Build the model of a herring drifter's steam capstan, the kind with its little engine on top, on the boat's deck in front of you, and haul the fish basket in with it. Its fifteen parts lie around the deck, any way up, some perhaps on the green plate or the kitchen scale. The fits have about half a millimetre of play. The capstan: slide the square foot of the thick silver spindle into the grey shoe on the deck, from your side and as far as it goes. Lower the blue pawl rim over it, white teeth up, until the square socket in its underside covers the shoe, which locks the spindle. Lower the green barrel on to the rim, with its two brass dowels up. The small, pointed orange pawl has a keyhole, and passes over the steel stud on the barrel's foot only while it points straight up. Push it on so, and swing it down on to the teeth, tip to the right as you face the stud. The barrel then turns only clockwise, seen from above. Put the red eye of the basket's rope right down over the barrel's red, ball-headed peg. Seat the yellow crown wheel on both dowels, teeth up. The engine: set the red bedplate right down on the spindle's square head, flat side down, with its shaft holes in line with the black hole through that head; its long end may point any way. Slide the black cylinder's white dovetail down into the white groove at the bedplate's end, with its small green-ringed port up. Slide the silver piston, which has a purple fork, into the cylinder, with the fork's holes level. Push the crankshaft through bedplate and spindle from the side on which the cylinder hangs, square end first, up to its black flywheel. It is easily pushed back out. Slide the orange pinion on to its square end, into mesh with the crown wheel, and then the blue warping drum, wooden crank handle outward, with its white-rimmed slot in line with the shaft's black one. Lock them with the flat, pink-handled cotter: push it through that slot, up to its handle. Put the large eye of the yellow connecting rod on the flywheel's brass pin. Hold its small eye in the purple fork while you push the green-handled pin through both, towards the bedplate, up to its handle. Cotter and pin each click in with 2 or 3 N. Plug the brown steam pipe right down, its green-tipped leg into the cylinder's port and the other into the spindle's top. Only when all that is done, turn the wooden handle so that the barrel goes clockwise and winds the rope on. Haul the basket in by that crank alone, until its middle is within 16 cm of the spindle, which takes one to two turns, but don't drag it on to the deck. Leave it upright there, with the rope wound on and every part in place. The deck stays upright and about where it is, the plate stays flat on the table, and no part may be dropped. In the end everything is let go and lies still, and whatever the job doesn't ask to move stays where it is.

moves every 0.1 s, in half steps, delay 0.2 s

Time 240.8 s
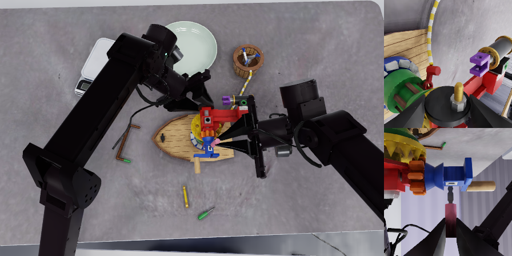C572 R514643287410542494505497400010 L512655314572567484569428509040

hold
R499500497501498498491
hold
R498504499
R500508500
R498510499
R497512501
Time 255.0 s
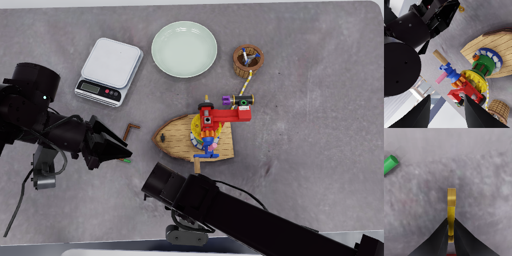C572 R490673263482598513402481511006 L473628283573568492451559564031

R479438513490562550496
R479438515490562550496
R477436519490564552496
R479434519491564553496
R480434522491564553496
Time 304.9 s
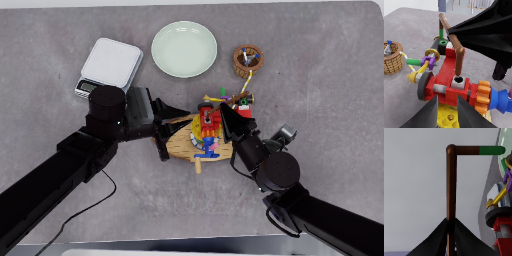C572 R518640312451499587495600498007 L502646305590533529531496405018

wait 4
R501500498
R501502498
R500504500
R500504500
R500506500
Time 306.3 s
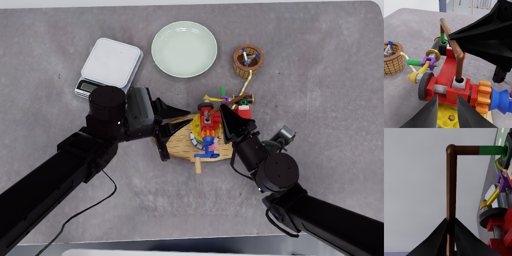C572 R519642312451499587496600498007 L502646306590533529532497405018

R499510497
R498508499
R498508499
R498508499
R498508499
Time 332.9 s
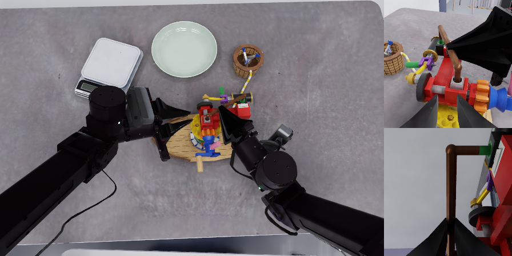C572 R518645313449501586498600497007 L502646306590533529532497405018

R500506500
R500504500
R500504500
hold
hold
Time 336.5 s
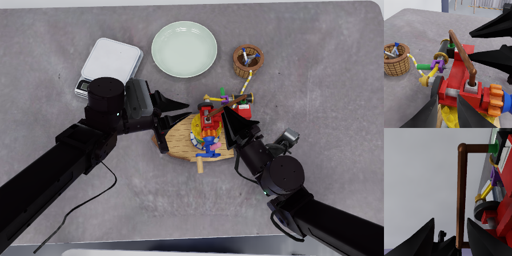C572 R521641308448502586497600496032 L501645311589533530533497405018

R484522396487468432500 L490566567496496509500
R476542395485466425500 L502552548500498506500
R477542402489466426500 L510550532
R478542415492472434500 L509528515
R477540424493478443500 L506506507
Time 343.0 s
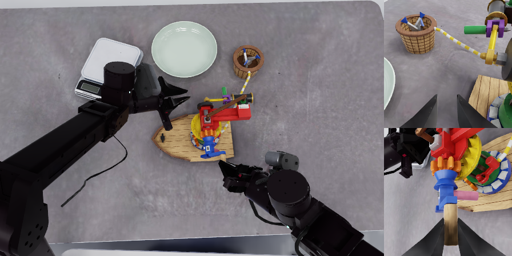C572 R519651283439553559568573504012 L500662327586541532536496407018

R494528500
R490522498
R488516497
R488510497
R490506498
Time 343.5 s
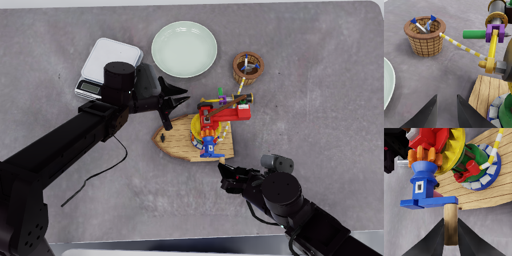C572 R520658283440555559569572503012 L500662327586541532536496407018

R492502499
R494498498
R496498498
hold
R496498498
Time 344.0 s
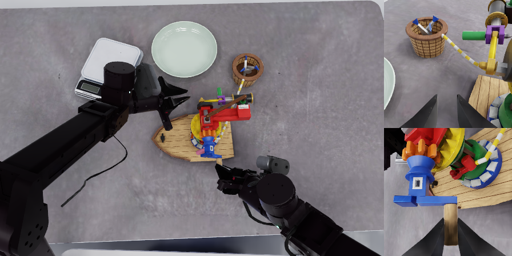C572 R518660283441555559569572503012 L500662327586541532536496407018

hold
hold
R498500499
R496504498499498502490
R492508499
R486510498
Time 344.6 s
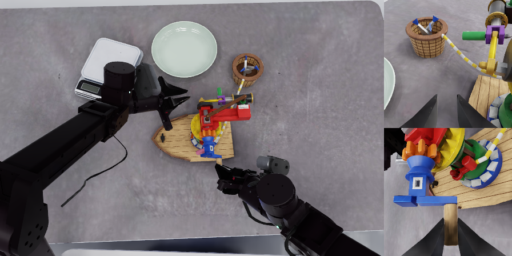C572 R518660283440554559569572503012 L500662327586541532536496407018

R477510497
R473510498
R470504499
R470498499
R472492499
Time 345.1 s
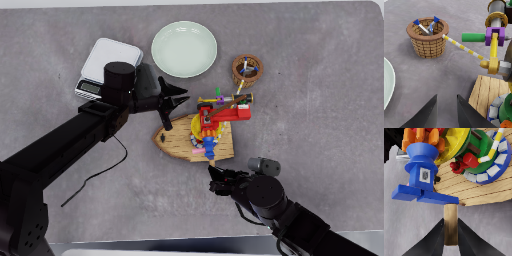C572 R513663282440554558569573504012 L500662327586541532536496407018

R472488499
R477484499
R481482499
R487480499
R489476500
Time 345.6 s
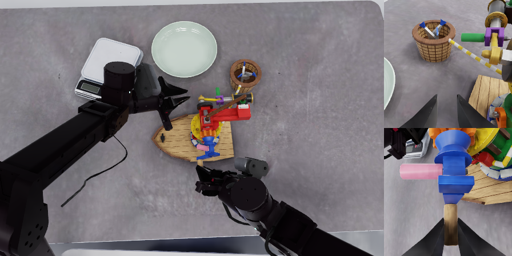C572 R506660282439554558568573504012 L500662327586541532536496407018

R494470500
R498468499
R506468500
R511470500
R516474502
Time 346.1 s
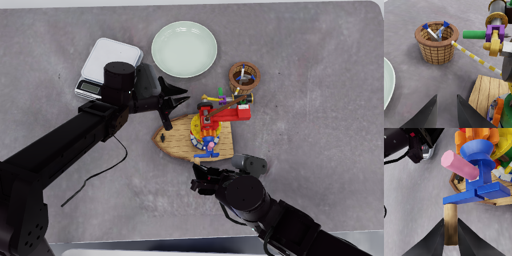C572 R505654282440554558568573503012 L500662327586541532536496407018

R521476502
R524482504
R529486503
R527492502
R525498502
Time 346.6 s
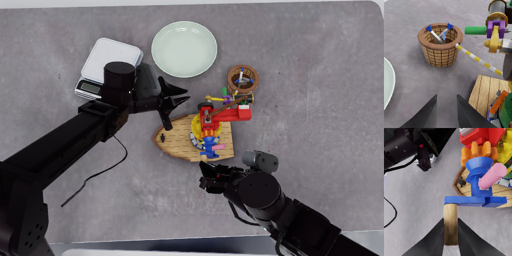C572 R508648282439554558568574503012 L500662327586541532536496407018

R519502501
R516502502
R510502502
R508504501
R506504500
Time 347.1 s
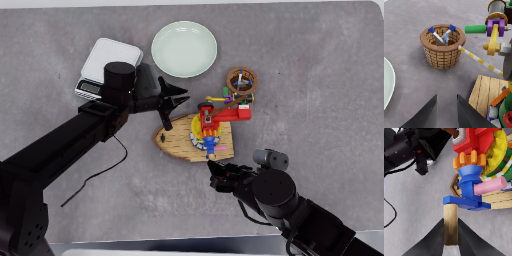C572 R513647282438554558567574503012 L500662327586541532536496407018

R506504500
R506502502
R504502502
R504504502
R504502502
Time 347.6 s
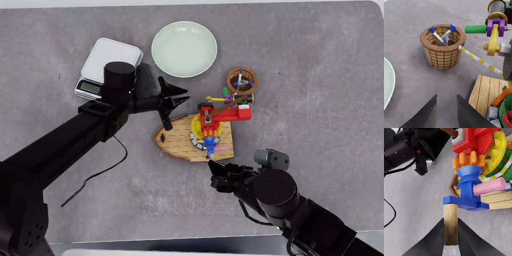C572 R513647282439554558567574503012 L500662327586541532536496407018

R504502502
R504502502
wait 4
R504502502
R506502500
R513502501
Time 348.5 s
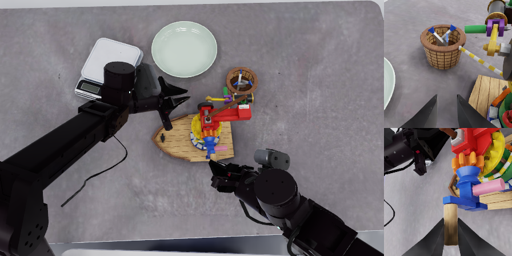C572 R514647282439554558568573503012 L500662327586541532536496407018

R517504501
R519510501
R521514502
R517516501
R513518499
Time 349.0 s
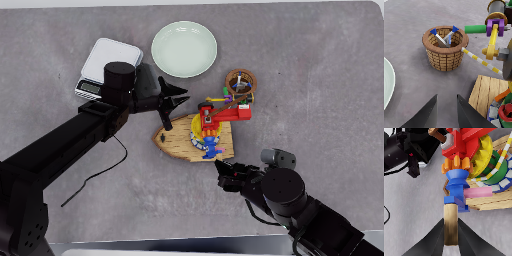C572 R518648282440555558569573502012 L500662327586541532536496407018

R511520500
R508524501
R503526499
R498528499
R494526500
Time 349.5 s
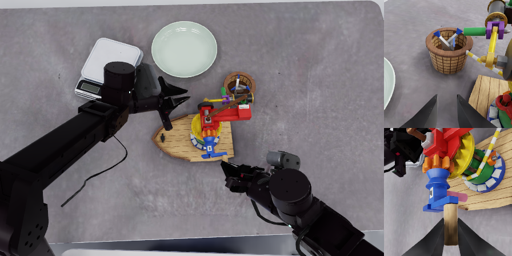C572 R521654283440554558568573503012 L500662327586541532536496407018

R489526500
R483522499
R481520499
R481512499
R480508496
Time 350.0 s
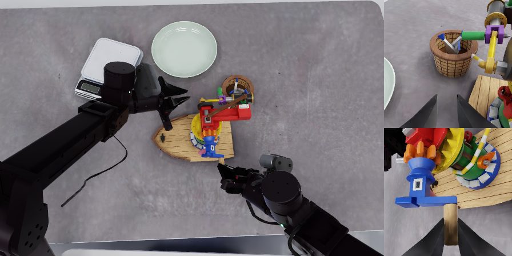C572 R519660283440555558569572503012 L500662327586541532536496407018

R484504498
R486502497
R490500498
R493500497
R494498498
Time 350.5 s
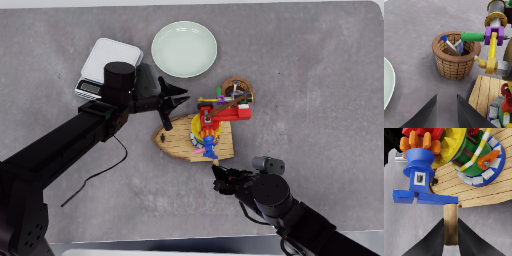C572 R516662283440555559569572503012 L500662327586541532536496407018

R494498498
R494498498
R494498498
R496498498
R496498498
R496498498
hold
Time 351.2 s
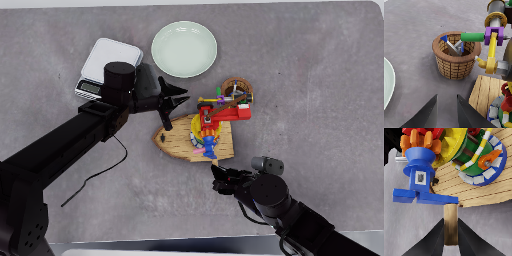C572 R516662282440554559569573503012 L500662327586541532536496407018

hold
hold
R500500500500500500517
R500500500500500500517
R500500500501500498513
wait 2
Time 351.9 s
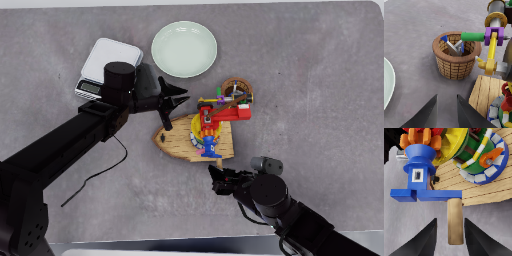C572 R515662282439554558568573503026 L500662327586541532536496407018

hold
hold
hold
hold
hold
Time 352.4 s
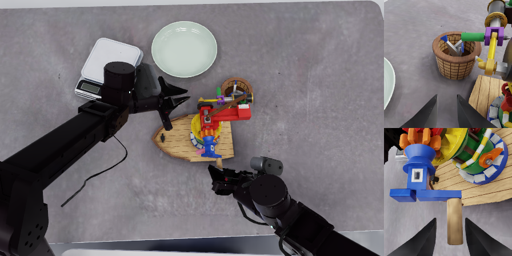C572 R515662282440555558569572503028 L500662327586541532536496407018

hold
R514486486
R528474473
R543468459
R551470450
R543478457
R533492468
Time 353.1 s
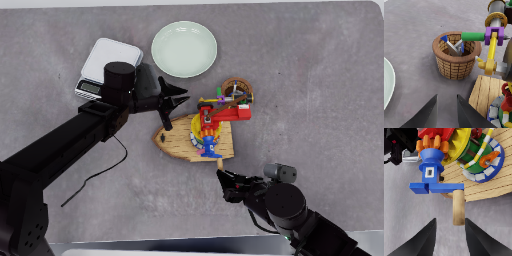C572 R521655277439552559568574504028 L500662327586541532536496407018

R518504483
R507506492
R502506496
hold
hold
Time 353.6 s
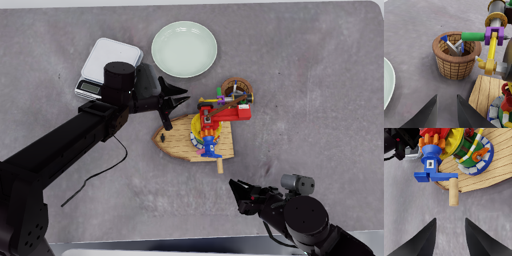C572 R526652272440554559569573503028 L500662327586541532536496407018

hold
hold
hold
hold
hold
hold
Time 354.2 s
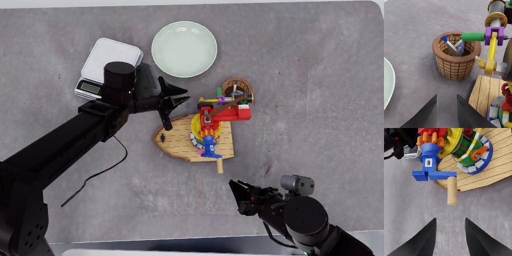C572 R526653272440554558569573503028 L500662327586541532536496407018

hold
hold
hold
hold
hold
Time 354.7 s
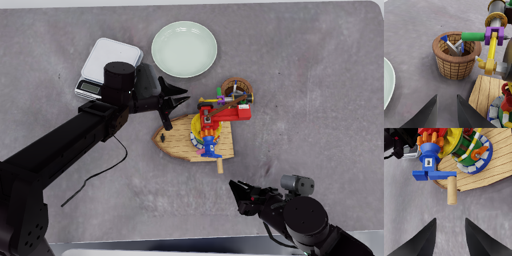C572 R526653272440554558569573503028 L500662327586541532536496407018

hold
hold
hold
hold
hold
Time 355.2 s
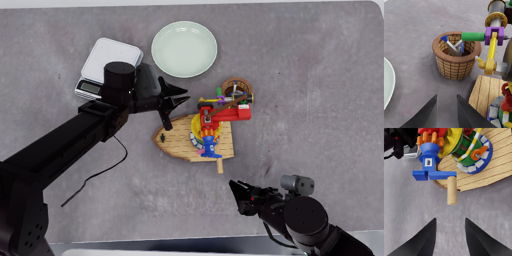C572 R526653272440554558569573503028 L500662327586541532536496407018

done
